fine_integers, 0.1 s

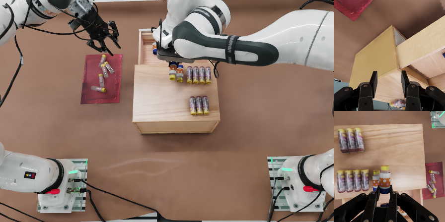R 405 15 277, -10 9 -99, 10 99 8, 28. L 481 257 271, -34 -44 -83, 74 -67 5, 41. Camera -50 27 1046, 32 2 -95, -1 -100 -3
40510,1534,27688,-1419,-30326,-1352,2819,48131,25676,27080,25426,10969,-7320,4124

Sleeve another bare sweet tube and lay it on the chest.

42185,3412,24477,-590,-30241,-354,0,51430,28179,25067,23715,17573,-5926,4153
